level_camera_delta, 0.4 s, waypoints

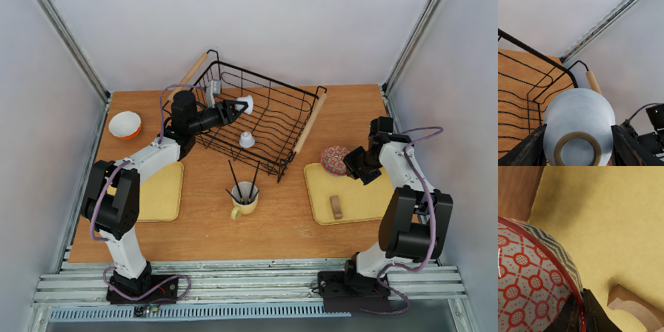R 299 857 452, -18 96 21, 53 28 -80, 3. L -38 701 597, 85 13 51, 43 -74 -52, 44. Camera 951, -2 87 49, 100 2 0

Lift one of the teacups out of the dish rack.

R487512483506484501497 L518439471518507470487
